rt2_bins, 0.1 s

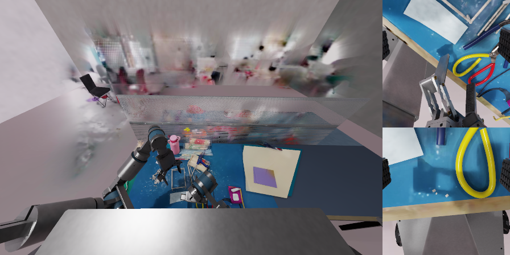R 262 -19 65, 20 -3 -98, -13 -99 0, 93. L 339 105 201, -13 -15 -98, 71 -71 1, 92. Base. Camera 52 4 866, 75 -1 -66, -1 -100 0

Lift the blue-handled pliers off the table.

0 128 128 128 128 128 128 2 128 128 128 128 128 128 1 132 129 128
